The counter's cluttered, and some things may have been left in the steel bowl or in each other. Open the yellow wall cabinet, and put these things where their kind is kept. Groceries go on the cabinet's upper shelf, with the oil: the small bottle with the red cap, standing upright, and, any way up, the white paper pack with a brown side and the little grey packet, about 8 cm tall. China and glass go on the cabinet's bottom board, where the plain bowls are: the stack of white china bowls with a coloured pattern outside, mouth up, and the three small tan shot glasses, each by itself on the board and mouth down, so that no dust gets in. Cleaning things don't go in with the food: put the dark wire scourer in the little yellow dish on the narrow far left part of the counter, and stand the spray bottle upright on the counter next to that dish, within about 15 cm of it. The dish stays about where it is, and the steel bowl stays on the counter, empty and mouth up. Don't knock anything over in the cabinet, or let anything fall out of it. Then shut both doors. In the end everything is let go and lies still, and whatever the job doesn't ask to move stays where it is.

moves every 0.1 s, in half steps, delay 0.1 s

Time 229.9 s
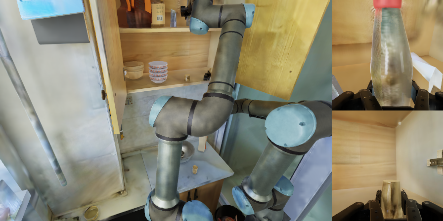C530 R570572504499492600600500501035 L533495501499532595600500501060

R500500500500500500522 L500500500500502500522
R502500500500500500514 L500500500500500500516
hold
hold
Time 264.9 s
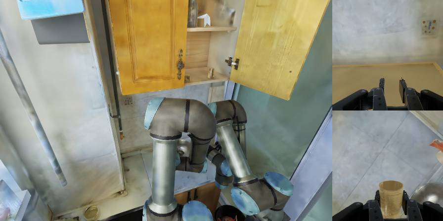C530 R551682472461512591557581514037 L491618459482468593403489477035

R496468504495500515490 L507530513490500497540
R498468502495500515490 L510528515490500497534
R500468502495500515490 L507530513490500497520
R500466502495500515490 L510530515490500497507
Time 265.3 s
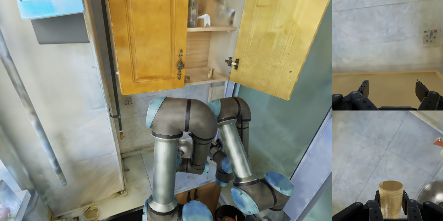C530 R550677472460511591549586511037 L493623461481475595403489478084

R498466502495500515490 L509530513489500495500
R498466502496500517490 L510528515490500497500
R500468502497500514490 L507528513490500497500
R500466502495500515490 L507528513490502497500
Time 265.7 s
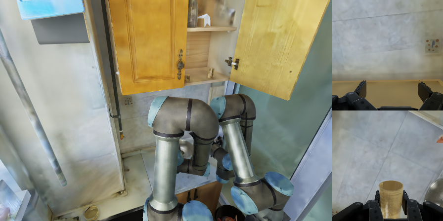C530 R550671473459509591541591509037 L494629464480481596403490478088

R502468500495500515490 L509528513489500495500
R500466500495498515490 L509530513492500497500
R502468500497498514490 L510530515492500497500
R500466502497500514490 L510530515490500497500
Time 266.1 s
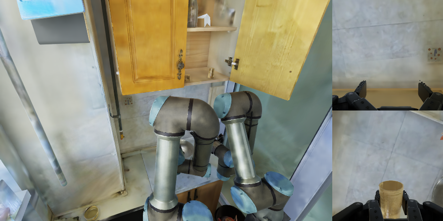C530 R550665473458508590532595506037 L496634466480488597403491479088

R502468502495500515490 L512528515489500495500
R502466500495500515490 L509528513490500497500
R502466500495498515490 L509528513492500497500
R500466500495500515490 L509530513490500497500
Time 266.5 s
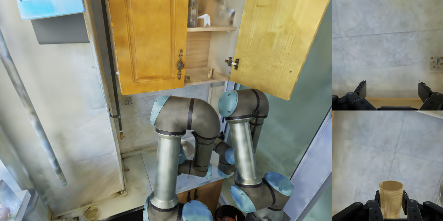C530 R550659473457507590523597504037 L497639469480495598402492479088

R502468500495500515490 L510530515490500497500
R502468498496500517490 L509528513490500497500
R502468500497498514490 L509526513492500497500
R502468500497498514490 L509528513492500497500
